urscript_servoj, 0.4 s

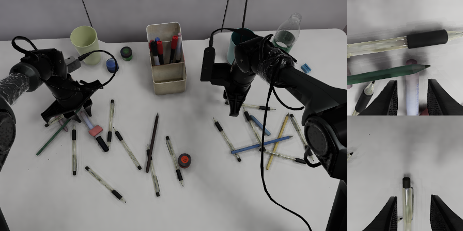R joints 19 120 -84 -3 51 -60, 402 -169 58, 9 3 -100, 98 -19 8, 25. L joints -7 122 -81 -8 57 -35, 372 230 27, -13 -11 -99, 55 -83 2, 25. Camera 18 0 838, 39 -2 -92, -4 -100 0
servoj([0.3247, 2.0904, -1.4623, -0.0570, 0.8911, -1.0426]) # right
rq_move(192) # right
servoj([-0.1174, 2.1251, -1.4125, -0.1390, 0.9976, -0.6116]) # left
rq_move(191) # left

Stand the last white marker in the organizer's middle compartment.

rq_move(191) # right
servoj([-0.1195, 2.1689, -1.4296, -0.1430, 0.9978, -0.6118]) # left
